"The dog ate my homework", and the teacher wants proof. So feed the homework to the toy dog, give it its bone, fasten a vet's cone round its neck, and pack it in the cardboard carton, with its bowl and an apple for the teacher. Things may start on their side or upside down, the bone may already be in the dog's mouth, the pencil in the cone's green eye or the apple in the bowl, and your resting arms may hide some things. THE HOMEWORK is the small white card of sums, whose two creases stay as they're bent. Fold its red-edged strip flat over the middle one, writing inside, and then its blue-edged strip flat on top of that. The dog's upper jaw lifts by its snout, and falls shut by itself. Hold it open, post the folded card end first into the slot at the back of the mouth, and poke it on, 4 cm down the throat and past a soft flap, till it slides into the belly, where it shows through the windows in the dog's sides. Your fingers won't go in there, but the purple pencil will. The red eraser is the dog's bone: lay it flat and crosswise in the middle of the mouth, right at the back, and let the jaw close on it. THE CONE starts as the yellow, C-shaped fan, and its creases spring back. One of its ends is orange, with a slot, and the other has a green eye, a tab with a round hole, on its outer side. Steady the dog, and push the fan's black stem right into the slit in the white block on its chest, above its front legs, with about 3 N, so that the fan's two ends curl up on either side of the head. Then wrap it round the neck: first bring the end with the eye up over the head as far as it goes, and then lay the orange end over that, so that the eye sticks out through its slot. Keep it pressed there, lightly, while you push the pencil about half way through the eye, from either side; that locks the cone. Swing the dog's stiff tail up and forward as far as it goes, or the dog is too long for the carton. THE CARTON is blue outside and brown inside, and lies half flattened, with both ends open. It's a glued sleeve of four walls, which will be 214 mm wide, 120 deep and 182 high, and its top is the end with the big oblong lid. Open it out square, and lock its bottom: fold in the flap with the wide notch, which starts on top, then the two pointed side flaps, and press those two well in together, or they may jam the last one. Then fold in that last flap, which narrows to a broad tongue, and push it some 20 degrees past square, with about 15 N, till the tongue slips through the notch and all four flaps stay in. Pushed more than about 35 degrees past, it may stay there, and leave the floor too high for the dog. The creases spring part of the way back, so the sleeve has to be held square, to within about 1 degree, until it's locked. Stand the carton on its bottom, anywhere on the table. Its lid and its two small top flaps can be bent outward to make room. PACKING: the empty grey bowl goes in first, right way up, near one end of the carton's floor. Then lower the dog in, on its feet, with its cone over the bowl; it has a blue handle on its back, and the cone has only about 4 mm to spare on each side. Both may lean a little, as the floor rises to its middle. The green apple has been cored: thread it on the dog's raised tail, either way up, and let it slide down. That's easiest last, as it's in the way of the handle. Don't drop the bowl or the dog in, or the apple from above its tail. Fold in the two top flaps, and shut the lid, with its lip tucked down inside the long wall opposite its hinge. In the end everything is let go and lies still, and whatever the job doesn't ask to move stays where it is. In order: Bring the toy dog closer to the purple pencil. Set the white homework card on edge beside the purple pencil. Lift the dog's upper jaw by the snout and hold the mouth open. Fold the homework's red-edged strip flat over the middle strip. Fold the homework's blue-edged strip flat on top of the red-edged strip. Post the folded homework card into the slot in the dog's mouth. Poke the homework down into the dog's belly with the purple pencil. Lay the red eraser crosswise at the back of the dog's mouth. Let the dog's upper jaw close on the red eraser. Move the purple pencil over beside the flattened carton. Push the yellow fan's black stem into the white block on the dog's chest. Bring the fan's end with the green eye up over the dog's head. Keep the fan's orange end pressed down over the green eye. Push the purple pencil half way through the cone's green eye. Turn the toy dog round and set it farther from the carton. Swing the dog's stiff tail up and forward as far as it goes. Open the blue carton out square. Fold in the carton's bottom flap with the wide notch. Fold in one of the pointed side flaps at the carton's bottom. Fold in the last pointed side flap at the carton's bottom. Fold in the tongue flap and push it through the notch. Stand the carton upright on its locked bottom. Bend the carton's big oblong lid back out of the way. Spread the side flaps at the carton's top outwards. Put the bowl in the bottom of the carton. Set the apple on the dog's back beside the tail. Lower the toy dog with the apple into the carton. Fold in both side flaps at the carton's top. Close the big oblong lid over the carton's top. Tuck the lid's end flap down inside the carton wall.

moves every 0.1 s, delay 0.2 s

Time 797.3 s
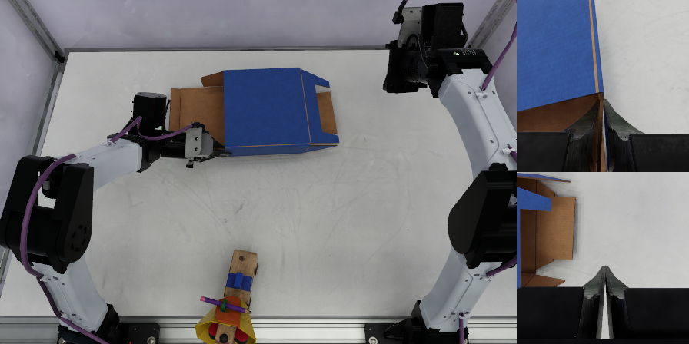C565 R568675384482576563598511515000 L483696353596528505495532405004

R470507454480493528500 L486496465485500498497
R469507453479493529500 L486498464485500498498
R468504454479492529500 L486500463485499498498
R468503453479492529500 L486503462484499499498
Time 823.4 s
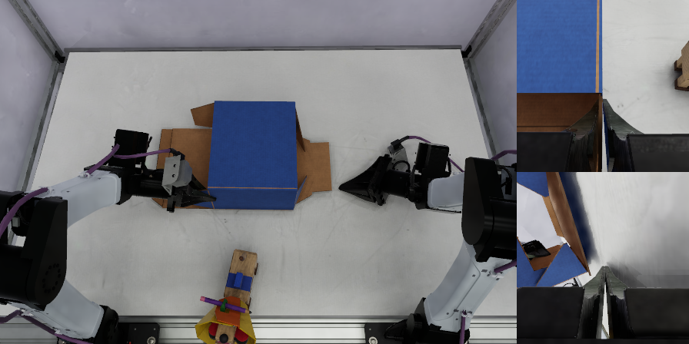C565 R548717342422546543540589478000 L475698328597525498497501400003

R501502500
R502502500
R502502500
R497502500
R492501500
R487501501
R484501501
R481501500
R481500500
R482498501
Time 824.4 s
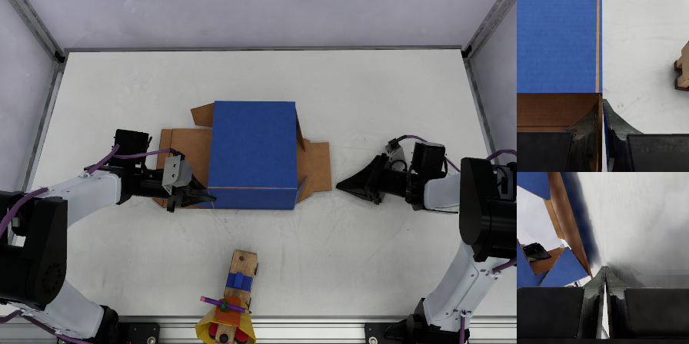C565 R546717343423546544540589478000 L475698328597525498497501400003

R483496502
R485490503
R487484504
R487479504
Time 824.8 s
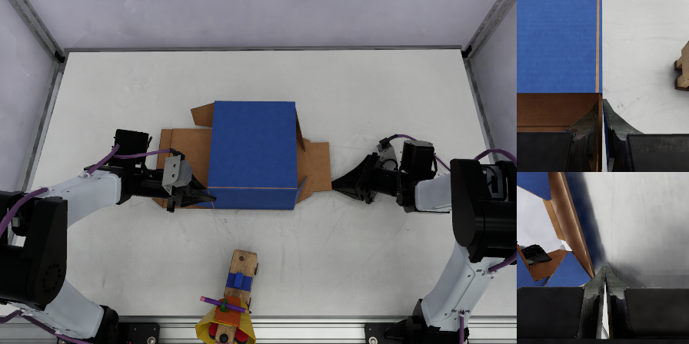C565 R541717344423547544541588477000 L475698328597525498497501400003

R486473504
R485468504
R484466504
R483467504
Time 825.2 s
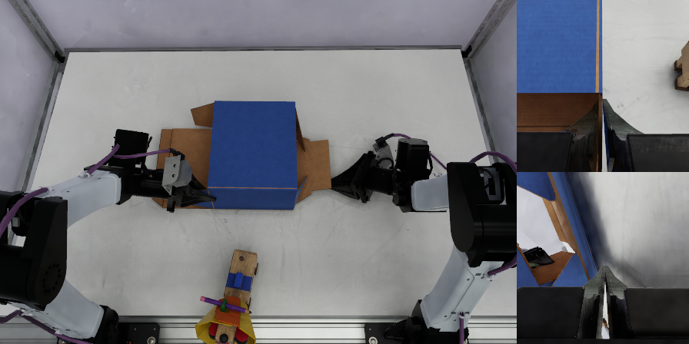C565 R539715344424548544541588475000 L475698328597525498497501400003

R482469504
R485474504
R485476504
R483474504503498502500
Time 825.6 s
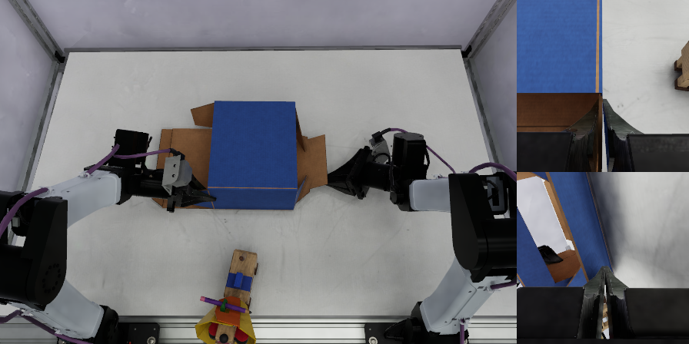C565 R536710344424549544542587475000 L475698328597525498497501400003

R481472505504497503500
R481471504505497503500
R479470504505496504500
R481471503505496503500
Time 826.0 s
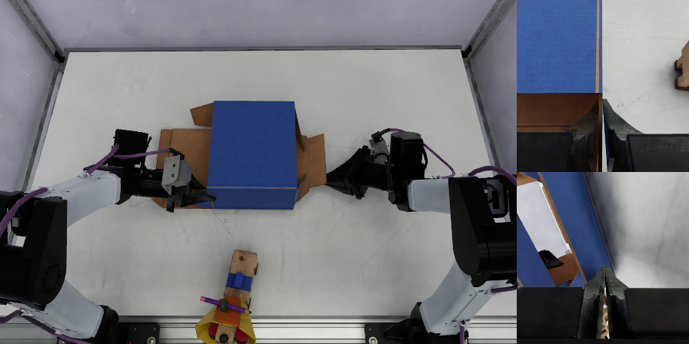C565 R535710344426551544542586471000 L475698328597525498498501400003

R481472504505496503500
R482472504505497503500
R485474504505497503500
R486474504505497503500
